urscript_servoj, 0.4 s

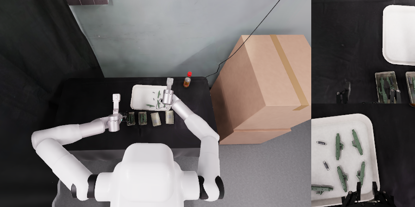R joints 57 18 -61 -67 119 38 -76, 564 -115 68, 35 -6 -94, -15 -99 0, 23. L joints -86 52 115 -114 -122 1 59, 461 206 93, 58 5 -81, 8 -100 0, 69. Camera -4 -22 1184, 45 -1 -90, 1 -100 1
servoj([0.9962, 0.3189, -1.0636, -1.1729, 2.0686, 0.6688, -1.3238]) # right
rq_move(172) # right
servoj([-1.5065, 0.9101, 2.0087, -1.9843, -2.1316, 0.0244, 1.0307]) # left
rq_move(4) # left

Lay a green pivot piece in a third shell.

servoj([1.0322, 0.2795, -1.1459, -1.1353, 2.1365, 0.5067, -1.3595]) # right
rq_move(177) # right
servoj([-1.5079, 0.9097, 2.0103, -1.9843, -2.1323, 0.0237, 1.0300]) # left
rq_move(1) # left
